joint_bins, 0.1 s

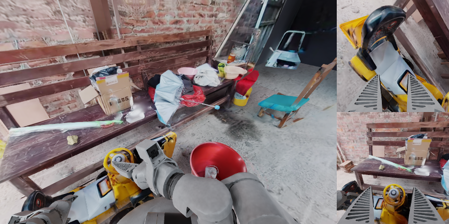R joints -47 -29 -52 -156 49 -61 -43, 342 176 645, 62 67 -41, 73 -68 0, 103. L joints 126 58 -16 -139 -128 -42 35, 254 448 385, 49 24 -84, 87 -9 48, 71. Base. Camera 41 28 1059, 80 2 -59, 2 -100 0

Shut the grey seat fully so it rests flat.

128 128 128 128 128 128 128 222 128 126 128 128 130 129 129 153 128 128 128
